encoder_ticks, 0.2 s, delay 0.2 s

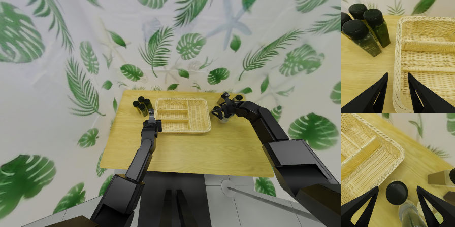R joints -11 32 8 -77 -29 40 44, 558 -284 105, 49 41 -77, 64 -77 0, 87. L joints -9 -2 -19 96 0 20 -42, 482 130 75, 71 1 -70, 2 -100 0, 44. Torso joints 19. Base. Camera 217 26 642, 50 0 -87, 0 -100 0
1921,2407,2143,1177,1719,2502,2553,87,1950,2031,1837,3144,2045,2275,1569,44,19,0,0,2048

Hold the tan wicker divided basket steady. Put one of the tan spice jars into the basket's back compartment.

1921,2407,2143,1177,1719,2502,2553,86,1951,2029,1837,3140,2045,2275,1569,43,19,0,0,2048
